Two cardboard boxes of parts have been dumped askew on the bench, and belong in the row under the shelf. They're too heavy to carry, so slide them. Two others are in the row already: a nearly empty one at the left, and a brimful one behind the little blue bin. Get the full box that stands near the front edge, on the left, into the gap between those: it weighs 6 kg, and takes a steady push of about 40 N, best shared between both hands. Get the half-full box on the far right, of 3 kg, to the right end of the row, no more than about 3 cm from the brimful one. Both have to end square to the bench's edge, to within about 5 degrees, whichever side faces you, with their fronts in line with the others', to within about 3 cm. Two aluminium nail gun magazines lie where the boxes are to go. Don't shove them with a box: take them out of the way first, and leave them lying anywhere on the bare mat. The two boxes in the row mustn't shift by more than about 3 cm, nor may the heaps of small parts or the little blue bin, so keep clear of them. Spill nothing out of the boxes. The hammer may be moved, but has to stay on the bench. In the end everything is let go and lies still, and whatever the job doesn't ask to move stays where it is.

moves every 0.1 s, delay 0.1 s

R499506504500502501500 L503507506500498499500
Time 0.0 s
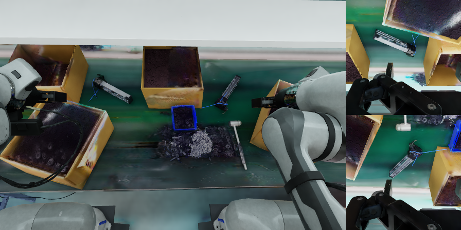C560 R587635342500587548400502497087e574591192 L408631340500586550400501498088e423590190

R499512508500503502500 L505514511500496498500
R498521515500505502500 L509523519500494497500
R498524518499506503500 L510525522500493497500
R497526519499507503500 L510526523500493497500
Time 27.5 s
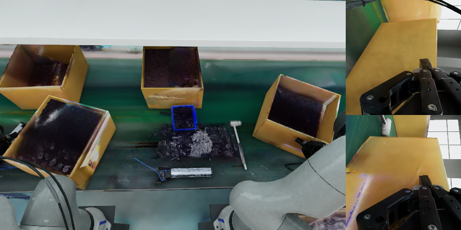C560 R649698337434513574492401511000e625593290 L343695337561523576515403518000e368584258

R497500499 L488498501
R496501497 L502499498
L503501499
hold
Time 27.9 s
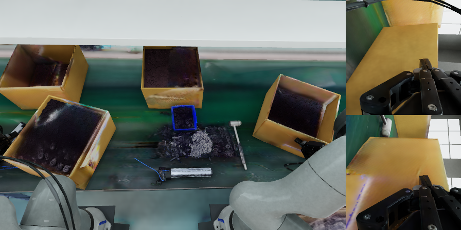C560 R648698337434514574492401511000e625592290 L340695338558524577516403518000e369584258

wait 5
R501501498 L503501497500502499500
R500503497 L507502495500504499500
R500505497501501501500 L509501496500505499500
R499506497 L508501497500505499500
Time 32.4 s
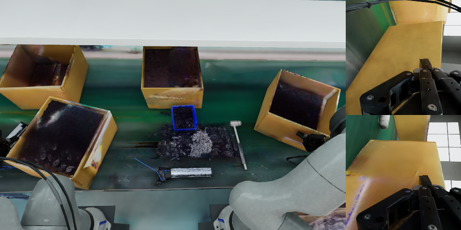C560 R652697345432513572492401510000e626595293 L342695333556529578520404522000e372581256

R501502499500501500500 L505499503500501498500
R501504499501502500500 L511500508501503497500
R500505500 L514500511501504497500
R500505501501503500500 L513500511501504497500
R500504502501503500500 L513499510501504497500
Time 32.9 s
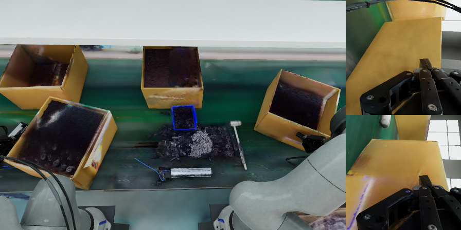C560 R652699344434513574492401510000e627596293 L347695337561525575517403519000e371582257

R500504501501503500500 L513500510501504497500
R501501503 L513502506
R503499505 L512502501
R503498506 L516502498
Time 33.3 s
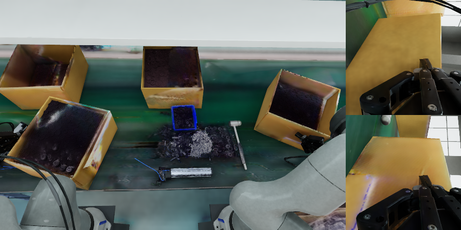C560 R653700345435512575492401509000e627596293 L349696340563523574515403518000e370583259

R503498506 L520503498
R503497507 L524502498
R503496507 L528501498500503499500
R504496511 L529499497500504498500
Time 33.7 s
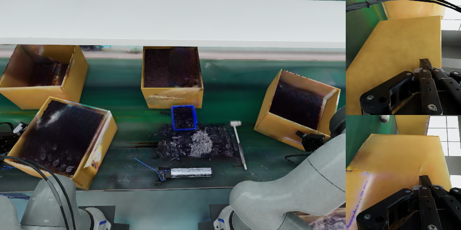C560 R653699346435512575492401510000e627596293 L349696340560524576516403518000e371582258

R506495514 L529497496500505498500
R508494517 L530496495500507498500
R510494519 L531495494500507497500
R512494520 L533495493500507497500
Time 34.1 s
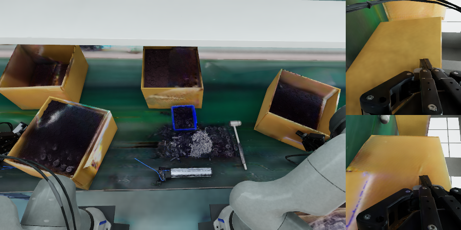C560 R653699346434513574492401511000e627596293 L349696340559526576517403519000e372581258

R515493524 L534495492501507496500
R517493527502501499500e501505504 L536494491501507496500
R516494527 L537494490501507496500
R521491534502502499500e501506506 L539495492501507497500
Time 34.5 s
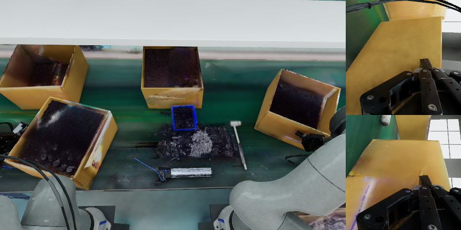C560 R655699348435512575493401509000e627596293 L349696340559526577516403520000e373581258

R500500500500500500500 L500500500500500500500
R500500500500500500500 L500500500
R498501501498497500500 L507500500
R495503495 L498499501
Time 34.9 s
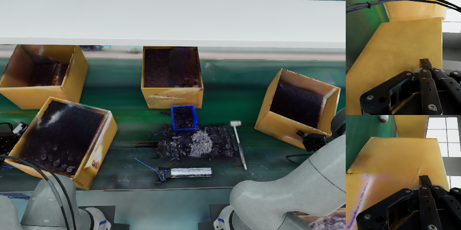C560 R653700346433513573493401511000e627596292 L349696340559526577517403520000e372581258

hold
hold
hold
hold
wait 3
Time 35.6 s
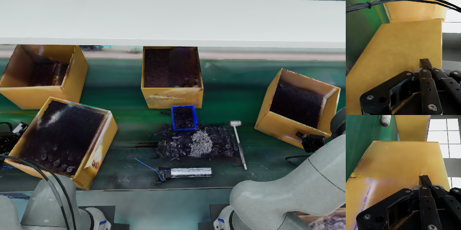C560 R653700345433513573493401511000e627596293 L349696340559526577516403520000e372581258

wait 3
R502501501501501500500 L503500507500501499500
R502502503502503499500 L508499515500502499500
R502503503501503499500 L510500520500503499500
R501503503501502499500 L509502519500503499500
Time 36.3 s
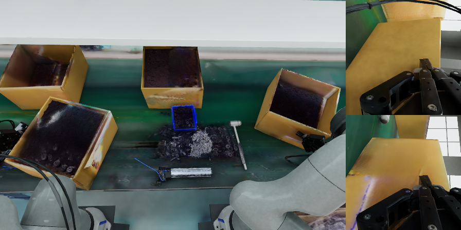C560 R653700346436512576493401509000e627596293 L351695345561525575516403519000e372582259

R502500505 L509503508
R503499506 L512504501
R504498506 L515503498
R504498507 L520504499
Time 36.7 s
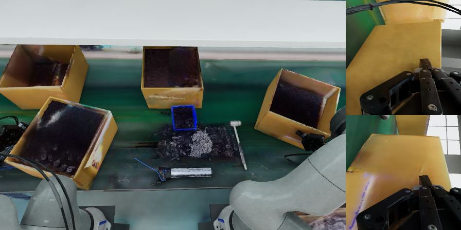C560 R654699348436511576492401508000e627596293 L352695348561525575516403519000e372582261

R503498507 L524503499
R504497510 L527501499500503499500
R505496513 L528500499500504499500
R508495515 L529497498501505498500
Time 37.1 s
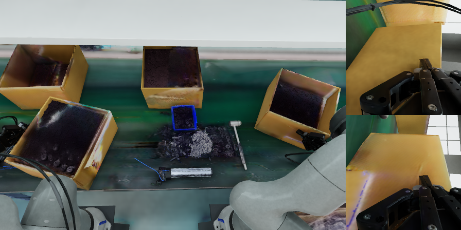C560 R654699348436512576492401509000e627597293 L352695348558527577517404520000e373581261

R510495518 L530497497501506497500
R512494520 L531496495501506497500
R515493523 L532496494501507497500
R515494524501500500500 L534496494501507497500
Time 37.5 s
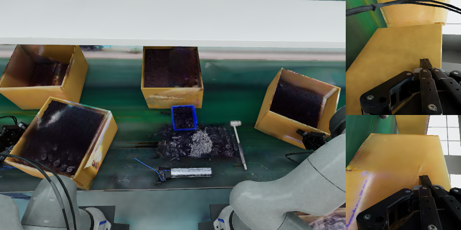C560 R655699349435512575492401510000e627597293 L352695348558527577518404521000e374580261

R515495523 L536496494501507496500
R517496525 L539497495502507496500e508495504
R515495524 L542498497502507496500e509495505
R519495525 L548498498502508497500e510494506
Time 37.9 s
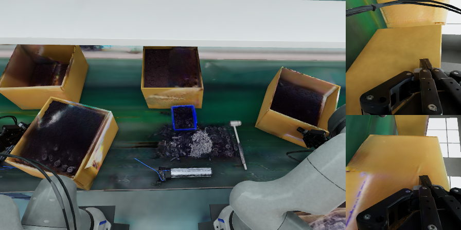C560 R655699349433512574493401510000e627598294 L353695348559526576517403520000e374580260

R524492533502502499500e504507502 L547501500501506497500
R519496530 L568498500502510495500e514492509
R500500500500500500500 L500500500500500500500
R500500500500500500500 L500500500500500500500
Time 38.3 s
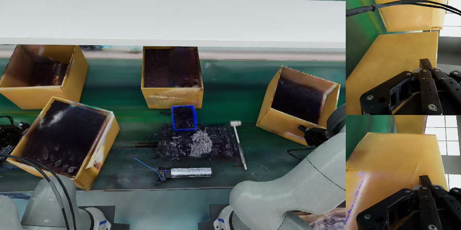C560 R657698353434511575493401509000e627598295 L350693347559525577516403519000e374580260

R497500497 L495504504499497502500
L486498501
R498501499 L501499498
L502502500
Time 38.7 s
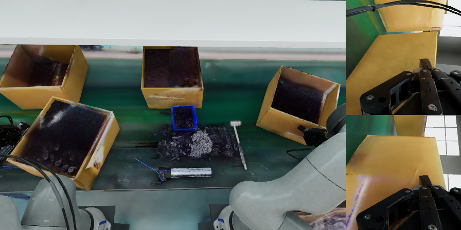C560 R656698352435511575493401508000e627598295 L349694347557527578517404521000e374580259

hold
hold
hold
hold
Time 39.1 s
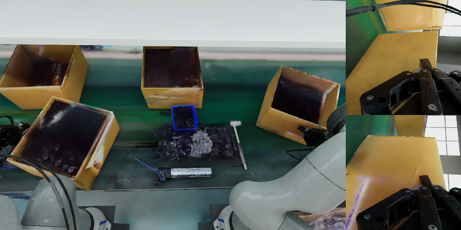C560 R657698352435511575493401508000e627598295 L349694347557527578517404521000e374580260

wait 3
R500501499 L503503509498500501500
R500502500 L506505518497500502500
R499503501 L509503528496500503500
R499503501 L509500530496500503500
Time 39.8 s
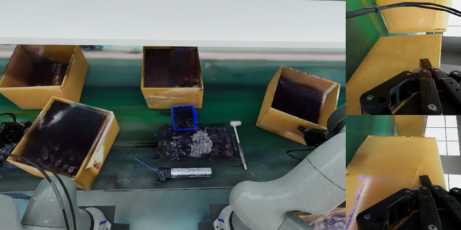C560 R656698352435511575493401509000e627598295 L351696354556531577519405524000e375580263

R499503501 L507498529496500502500
R499503501499500500500 L507498529496500502500
R499503502 L507499527496500503500
R499503502 L507500525496500503500
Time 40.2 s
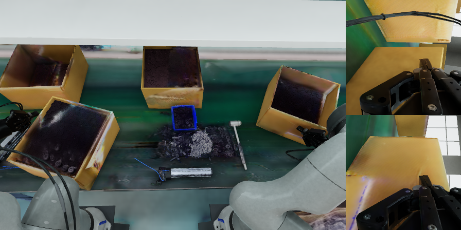C560 R656699353435512575493401509000e627598295 L353695367555537575523407529000e377580267

R499503502 L508499519496500502500
R499503501500499500500 L508498515496500502500
R499503502 L509498507496500503500
R499502502 L511498503496500503500
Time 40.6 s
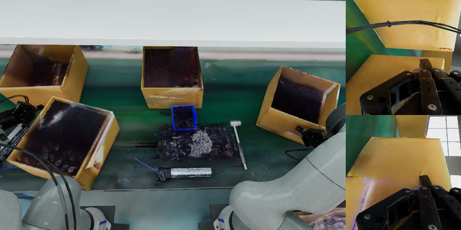C560 R656700353434512574493401510000e627599295 L357695374555543572526410534000e380579270

R498502502 L513499497496500502500
R499501503 L513500495496499502500
R500500506 L512501496
R501499509 L513501499
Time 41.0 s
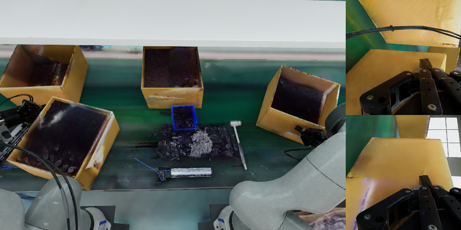C560 R655700354434512574493401509000e627599296 L361695373552548570528412539000e384576271

R502497511 L515500500
R502496513 L518499500
R504495516 L520497500500503499500
R507494518 L521496500500504499500
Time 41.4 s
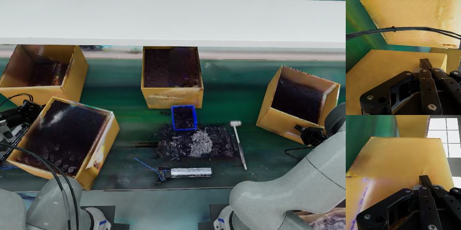C560 R655700355433512573493401510000e627599296 L361695373550549571529413539000e386575270

R509494520501501499500 L522495501500505498500
R510494521 L523494501500505497500
R512495521 L525493500500505497500
R513495520501502500500 L525493500500506497500
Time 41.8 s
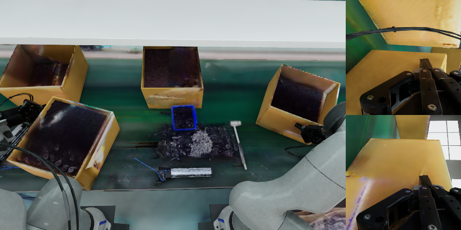C560 R655700357432513572493401510000e627600296 L362694374551549571530413539000e386575271

R516495522 L523494498500505498500e509496501
R516495520 L524495498500505498500
R518494526501502499500e502506504 L523496498500505497500
R516495525 L523498498500505497500
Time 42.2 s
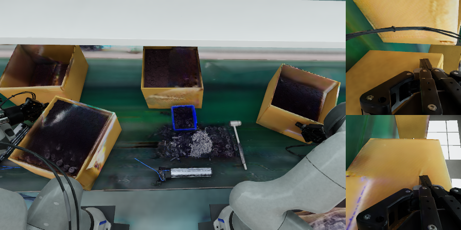C560 R658699359431513571493401511000e628600296 L364693374553549570531413538000e387574271

R511497522e501505504 L523499498500505497500
R512497523 L521498497499505498500
R513496527502503499500e500505505 L522499497499505498500
R508497524 L523498497499505498500
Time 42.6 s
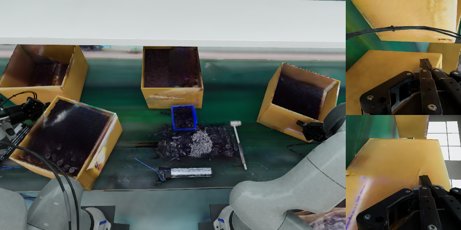C560 R659699362431513571492401511000e628601297 L366693375554549569531413537000e387574271

R504500516501503499500e498501504 L523499497499505498500
R503501514501503499500 L524499497499505498500
R503503509501503499500 L523499496499505497500
R503505504 L523498496499505497500
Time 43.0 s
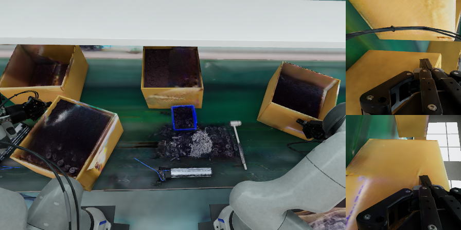C560 R658699362431512572493401510000e628602297 L367693375555549568532413537000e388574271

R504506500 L522498494500505498500
R504507498 L523498495500505498500
R503504499 L522498495499505498500
L522499495499505498500
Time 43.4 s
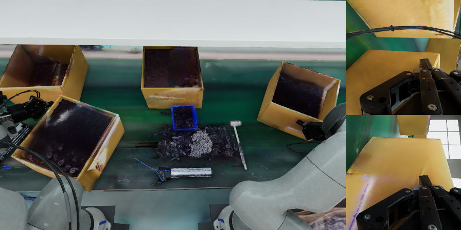C560 R659700361433513573492401510000e629602297 L369692376556548567533413536000e388574272

L523500496499505498500
L523499495499505498500
R499500502 L523499494499506498500
R499500502 L524500495499505498500
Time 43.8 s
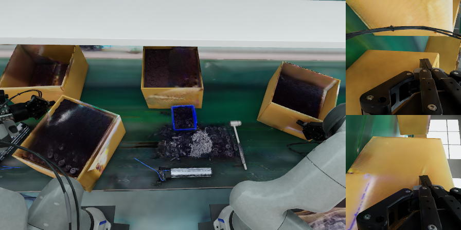C560 R659700361433512573492401510000e629602297 L371692376558549566534413535000e389574272

R499500502 L523500495499505497500
R499500502 L524501496499505498500
R499500502 L523501496499505498500e505499502
R499500502 L521501495499505498500
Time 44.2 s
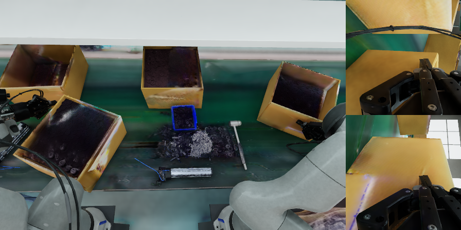C560 R659700362433512573492401510000e629602297 L373692377559549565534413535000e389574272

R499500503 L517500493499504498500e504499501
R499500503 L516499492499504498500
R500500500 L500500500500500500500
hold
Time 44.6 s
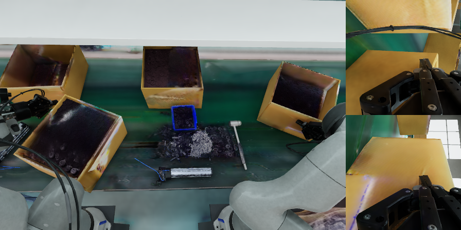C560 R659700362433512573492401509000e629602297 L373692377559549565534413535000e389574273

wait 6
R501500496498502505500 L498499498504503503500
R503500493495504509500 L495499496509506505500
R505500487493506513500 L491499494512507506500
R506499485492506515500 L489499492514508507500
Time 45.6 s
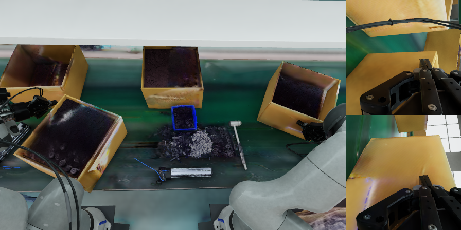C560 R660701359436511576504402517000e629602296 L371691376560545566543412522000e388575272

R508499484493506515500 L489499491515509508500
R509499484493505515500 L489498491515509508500
R510500483492505516500 L488499489515509508500
R511500483492506516500 L488500488514509508500
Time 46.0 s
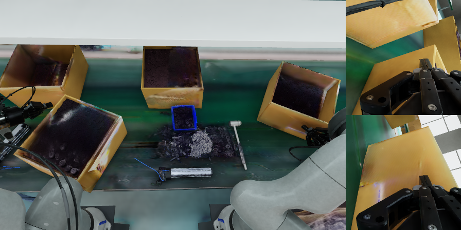C560 R665701353441507580528408529000e632603294 L367691372563539567556417496000e383577270

R513500484493506516500 L487500487514509508500
R514501485493505516500 L487500487515509508500
R516502485493505516500 L486500485515508508500
R517501486492505516500 L486500484515508508500
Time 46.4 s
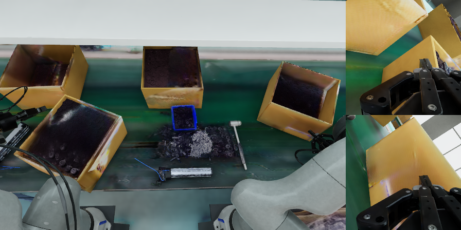C560 R672701348448505585551422536000e635604291 L361691366566533567564429471000e377580268

R517500487492505516500 L486500483516508508500
R518500489493505516500 L486501482516508507500
R518501491493505516500 L486502480515508507500
R519502491493505516500 L486501479515508508500
